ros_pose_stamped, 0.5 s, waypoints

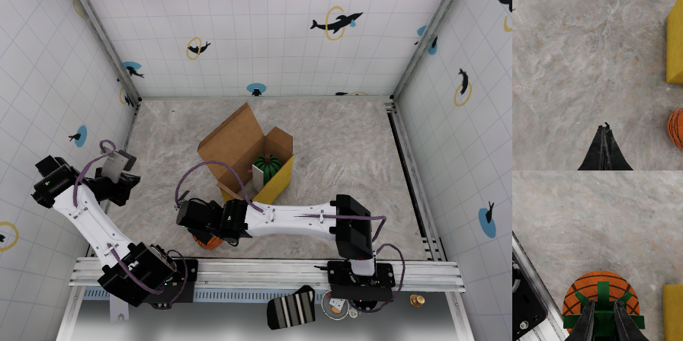R 118 180 171, 37 50 -78, 82 -57 3, 13. L 198 352 262, 61 -35 -71, -49 -87 1, 0. Camera -165 -14 946, 50 4 -87, 2 -100 -3
right_pose: {position: {x: 0.1178, y: 0.1803, z: 0.1711}, orientation: {x: -0.833, y: -0.444, z: -0.299, w: 0.140}}
right_gripper: {position: 0.0133}
left_pose: {position: {x: 0.1984, y: 0.3515, z: 0.2619}, orientation: {x: 0.894, y: -0.234, z: 0.368, w: 0.101}}
left_gripper: {position: 0.0000}

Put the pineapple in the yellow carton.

right_pose: {position: {x: 0.1194, y: 0.1890, z: 0.1974}, orientation: {x: -0.826, y: -0.439, z: -0.315, w: 0.163}}
right_gripper: {position: 0.0000}
left_pose: {position: {x: 0.1983, y: 0.3514, z: 0.2617}, orientation: {x: 0.895, y: -0.235, z: 0.364, w: 0.102}}
